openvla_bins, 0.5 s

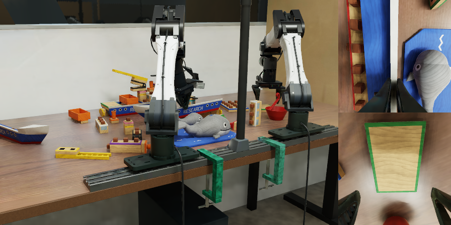R 438 -50 1566, 0 97 23, 100 -1 4, 87. L 60 -25 1374, 23 89 40, 50 25 -83, 7. Camera 379, 0 -97 -24

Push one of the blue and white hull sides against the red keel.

128 128 128 128 128 128 231 127 128 129 129 127 128 0
